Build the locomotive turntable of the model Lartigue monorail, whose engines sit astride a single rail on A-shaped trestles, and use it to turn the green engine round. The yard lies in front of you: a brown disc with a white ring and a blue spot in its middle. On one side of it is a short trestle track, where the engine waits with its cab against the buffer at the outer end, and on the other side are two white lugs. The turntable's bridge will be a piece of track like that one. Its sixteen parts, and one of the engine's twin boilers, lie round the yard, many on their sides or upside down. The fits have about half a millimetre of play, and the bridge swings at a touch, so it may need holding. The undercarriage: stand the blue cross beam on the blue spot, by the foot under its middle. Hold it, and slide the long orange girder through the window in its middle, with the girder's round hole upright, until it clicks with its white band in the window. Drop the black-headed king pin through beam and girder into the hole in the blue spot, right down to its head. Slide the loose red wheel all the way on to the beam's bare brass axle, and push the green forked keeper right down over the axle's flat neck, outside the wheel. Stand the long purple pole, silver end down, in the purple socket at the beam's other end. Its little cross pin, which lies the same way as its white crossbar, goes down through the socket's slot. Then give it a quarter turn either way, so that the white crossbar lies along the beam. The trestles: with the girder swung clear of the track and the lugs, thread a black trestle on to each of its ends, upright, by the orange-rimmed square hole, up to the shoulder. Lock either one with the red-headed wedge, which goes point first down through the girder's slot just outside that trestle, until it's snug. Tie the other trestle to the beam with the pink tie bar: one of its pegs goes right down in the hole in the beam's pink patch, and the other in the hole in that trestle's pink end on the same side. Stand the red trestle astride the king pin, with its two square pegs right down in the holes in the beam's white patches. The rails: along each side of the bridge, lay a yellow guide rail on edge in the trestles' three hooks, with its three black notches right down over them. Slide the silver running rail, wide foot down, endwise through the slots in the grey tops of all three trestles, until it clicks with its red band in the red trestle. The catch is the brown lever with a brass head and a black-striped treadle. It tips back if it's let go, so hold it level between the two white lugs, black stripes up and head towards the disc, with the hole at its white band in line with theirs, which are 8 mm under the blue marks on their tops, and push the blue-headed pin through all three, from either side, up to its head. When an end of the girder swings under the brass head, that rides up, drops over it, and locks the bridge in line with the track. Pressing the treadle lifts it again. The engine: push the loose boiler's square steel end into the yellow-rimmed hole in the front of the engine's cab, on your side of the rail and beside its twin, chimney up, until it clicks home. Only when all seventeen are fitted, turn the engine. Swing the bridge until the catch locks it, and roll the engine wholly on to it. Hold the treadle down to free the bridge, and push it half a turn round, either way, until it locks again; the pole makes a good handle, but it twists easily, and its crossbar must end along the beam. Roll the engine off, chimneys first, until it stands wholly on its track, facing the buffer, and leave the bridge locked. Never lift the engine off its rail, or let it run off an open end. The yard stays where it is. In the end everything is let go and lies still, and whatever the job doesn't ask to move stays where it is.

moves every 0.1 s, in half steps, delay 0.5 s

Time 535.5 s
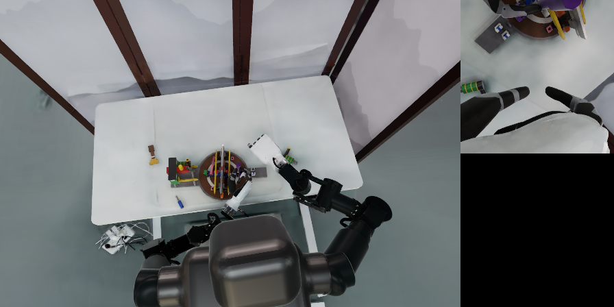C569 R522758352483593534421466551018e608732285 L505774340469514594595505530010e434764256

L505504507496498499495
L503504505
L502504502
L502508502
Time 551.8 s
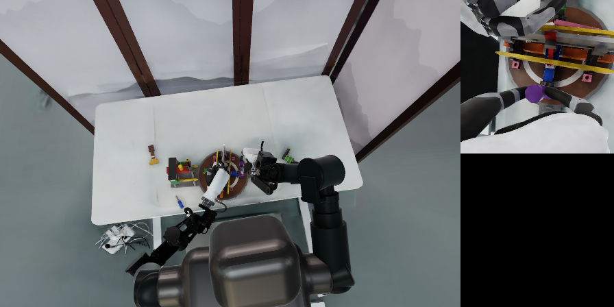C569 R509779344455585473484522596016e558678305 L482775345471545585592488538026e425764244

R503504496
R503504496
R503504496
R503504496
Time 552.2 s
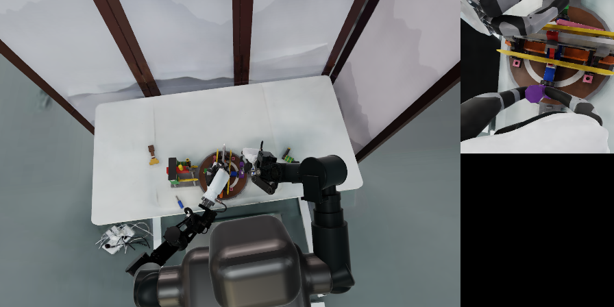C569 R509779343456585472483522596016e560679305 L482775345471545585592488538026e425764244

R503504496
R503504496
R503504496
R500502498498486500490
R500500500500470500490
R500500500500464500490
R500500498500464500490
R502500498500466500490e521512506
R502500500500466500490e523514506
R504502503498466502490
R504502503498466500490
R502500500500466500490
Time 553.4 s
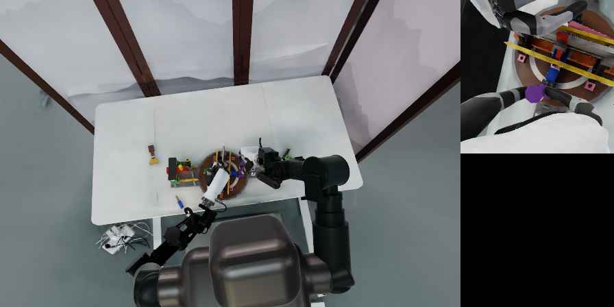C569 R509779343463585464462522590016e562679305 L482775345471545585592488538026e425764244

R502502500500464500490
R504502503500464498490
R504502503502466498490
R504502503502466498490e501526508
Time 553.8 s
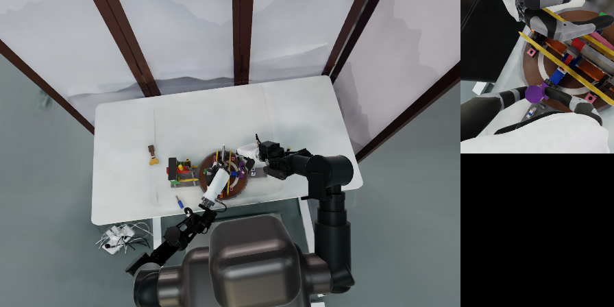C569 R508779343474585455440522577016e565681306 L482775345471545585592488538026e425764244

R504502503500464498490e503532509
R505504505500466500490
R505504505500466498490
R503502505500464498490
